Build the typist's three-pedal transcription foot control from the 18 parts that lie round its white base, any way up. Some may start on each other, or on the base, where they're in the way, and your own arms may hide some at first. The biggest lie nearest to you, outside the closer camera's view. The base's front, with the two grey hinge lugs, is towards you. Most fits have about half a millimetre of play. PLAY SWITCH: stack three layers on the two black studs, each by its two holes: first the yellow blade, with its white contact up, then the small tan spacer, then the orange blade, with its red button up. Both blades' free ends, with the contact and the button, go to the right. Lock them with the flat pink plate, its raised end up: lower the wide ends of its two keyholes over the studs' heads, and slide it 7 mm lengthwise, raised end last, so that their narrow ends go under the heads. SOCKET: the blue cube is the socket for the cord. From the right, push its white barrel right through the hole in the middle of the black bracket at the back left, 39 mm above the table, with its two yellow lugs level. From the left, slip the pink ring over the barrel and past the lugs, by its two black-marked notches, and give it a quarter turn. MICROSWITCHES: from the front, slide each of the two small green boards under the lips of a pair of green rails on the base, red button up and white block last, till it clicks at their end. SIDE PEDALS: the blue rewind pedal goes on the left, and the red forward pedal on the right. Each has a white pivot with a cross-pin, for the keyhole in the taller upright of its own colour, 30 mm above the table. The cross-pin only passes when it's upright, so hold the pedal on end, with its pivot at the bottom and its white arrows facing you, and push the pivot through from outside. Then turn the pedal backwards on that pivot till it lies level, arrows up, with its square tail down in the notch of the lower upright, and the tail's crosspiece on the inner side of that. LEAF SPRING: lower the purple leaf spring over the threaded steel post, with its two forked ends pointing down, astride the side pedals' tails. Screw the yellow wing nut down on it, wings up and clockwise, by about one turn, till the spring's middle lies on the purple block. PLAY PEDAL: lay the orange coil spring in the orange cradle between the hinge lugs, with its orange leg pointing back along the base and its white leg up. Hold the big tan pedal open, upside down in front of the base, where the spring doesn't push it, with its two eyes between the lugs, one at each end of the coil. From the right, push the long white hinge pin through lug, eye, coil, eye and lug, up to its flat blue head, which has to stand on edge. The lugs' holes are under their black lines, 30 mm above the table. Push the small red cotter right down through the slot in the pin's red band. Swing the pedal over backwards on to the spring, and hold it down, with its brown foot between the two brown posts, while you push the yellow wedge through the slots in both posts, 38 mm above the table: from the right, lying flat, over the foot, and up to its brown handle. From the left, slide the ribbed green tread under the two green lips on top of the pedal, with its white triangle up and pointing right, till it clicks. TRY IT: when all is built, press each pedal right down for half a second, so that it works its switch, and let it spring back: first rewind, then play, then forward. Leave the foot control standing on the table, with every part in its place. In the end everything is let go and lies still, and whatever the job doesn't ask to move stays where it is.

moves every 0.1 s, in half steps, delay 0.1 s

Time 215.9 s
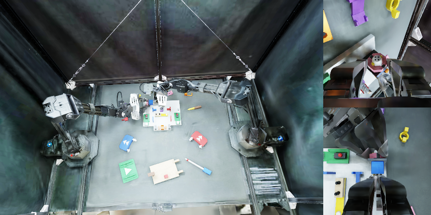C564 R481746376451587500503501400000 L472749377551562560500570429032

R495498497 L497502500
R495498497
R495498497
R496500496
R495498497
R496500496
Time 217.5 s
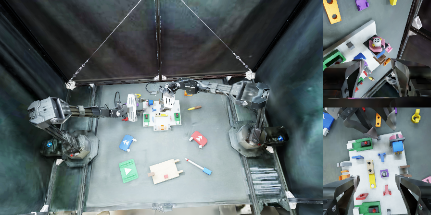C564 R494735362458591492489486402064 L471741369557564552494566425045

R575522455483516475500 L520462480486524496500
R578524455483516475500 L514460485486524499500
R583524452484518474500 L508458485487526504500
R582524456484518474500 L505460485488524505500
R585522457486516472500 L493460490492524509500
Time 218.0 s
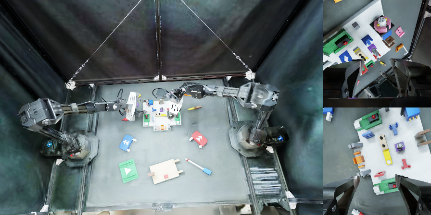C564 R506737350470594485473476407064 L474735363564570532478556420045

R587524457486518472500 L484460491491524511500
R586524458486518472500 L478462493489522512500
R586522458487518471500 L465464497491520516500
R592524458488518468500 L455462497493518519500
R587522460487516471500 L452462500495514521500
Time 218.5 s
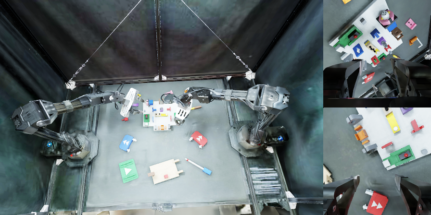C564 R520737340481596479456472415064 L469729359560579514457546422045

R590522460489516470500 L442464504494512524500
R594524461490518468500 L433464506494510527500
R593524460490518468500 L430468509494506527500
R588526464492516470500 L429466510496502525500
R584530465492514470500 L423466510497500527500
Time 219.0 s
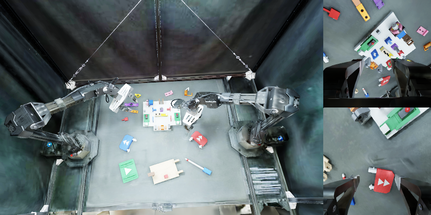C564 R534738330494596474440475424064 L456723358544590505442532425045

R583532466493514471500 L420466510496500528500
R567536475496510477500 L419464511496496528500
R548540484497506481500 L417464509496494528500
R539544489497502484500 L416464508498492528500
R534538493496502487500 L443474508499494520500
